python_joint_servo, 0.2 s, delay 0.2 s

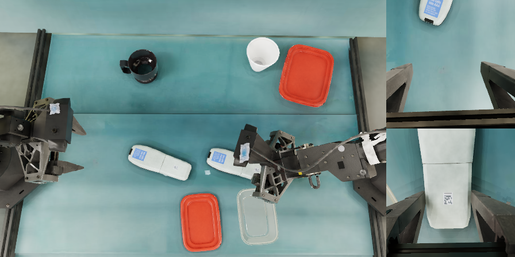R joints 4 1 47 -14 27 33, 0 -142 26, 8 27 -96, 95 -31 0, 44. L joints 2 -44 56 0 50 0, 10 240 157, 2 -46 -89, -100 -4 1, 66. Camera -144 7 835, 29 1 -96, 2 -100 0
right.servo_j([0.074, 0.021, 0.812, -0.245, 0.475, 0.582])
right.gripper.move(0.044)
left.servo_j([0.031, -0.764, 0.985, 0.008, 0.869, -0.008])
left.gripper.move(0.066)

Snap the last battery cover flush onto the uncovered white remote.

right.servo_j([0.072, 0.005, 0.809, -0.240, 0.477, 0.576])
right.gripper.move(0.000)
left.gripper.move(0.067)
